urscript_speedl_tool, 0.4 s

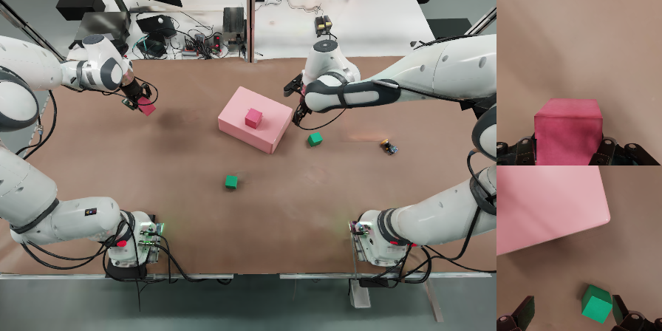R 244 775 513, 5 100 -6, 68 1 73, 85. L -522 821 624, 0 100 -2, 60 1 80, 54. Camera 935, -1 94 35, 100 1 0

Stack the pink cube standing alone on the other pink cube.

speedl(in_tool([-0.214, 0.167, 0.055, 0.02, -0.28, 0.19]), a=5) # right
rq_move(2) # right
speedl(in_tool([-0.212, 0.151, -0.087, 0.00, 0.02, 0.68]), a=5) # left
rq_move(214) # left
